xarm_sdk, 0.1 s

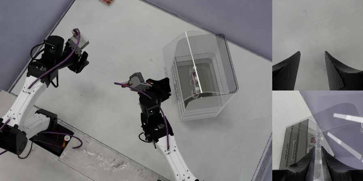R 339 -54 271, 91 31 -27, 39 -45 80, 10. L 294 286 201, 77 -25 -58, -31 -95 0, 48. Camera -108 -178 1449, 29 16 -94, 48 -88 0
right.set_servo_cartesian([339.4, -53.6, 271.0, 108.5, -32.1, 98.9])
right.set_gripper_position(100)
left.set_servo_cartesian([294.2, 285.9, 201.3, 179.5, -54.3, -17.7])
left.set_gripper_position(472)

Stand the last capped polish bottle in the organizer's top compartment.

right.set_servo_cartesian([339.0, -54.8, 256.6, 101.7, -25.4, 103.7])
right.set_gripper_position(41)
left.set_servo_cartesian([294.0, 285.9, 201.2, 179.5, -54.2, -17.7])
left.set_gripper_position(474)
